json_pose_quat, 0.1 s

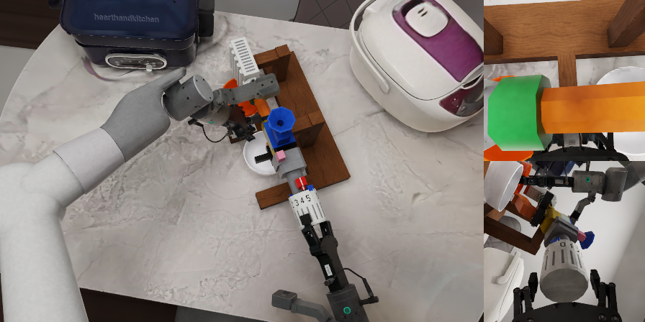R 324 -91 183, 88 46 7, -32 48 82, 69. L 558 76 58, 24 -44 -86, -88 -48 0, 20. Camera 178 29 949, 30 5 -95, 16 -99 0
{"right": {"position": [0.324, -0.091, 0.183], "rotation": [0.549, 0.160, 0.662, 0.484], "gripper": 0.069}, "left": {"position": [0.558, 0.076, 0.058], "rotation": [0.134, 0.832, -0.490, 0.225], "gripper": 0.020}}

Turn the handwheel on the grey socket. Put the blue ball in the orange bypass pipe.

{"right": {"position": [0.329, -0.089, 0.183], "rotation": [0.549, 0.160, 0.663, 0.483], "gripper": 0.063}, "left": {"position": [0.559, 0.075, 0.053], "rotation": [0.130, 0.832, -0.491, 0.223], "gripper": 0.015}}
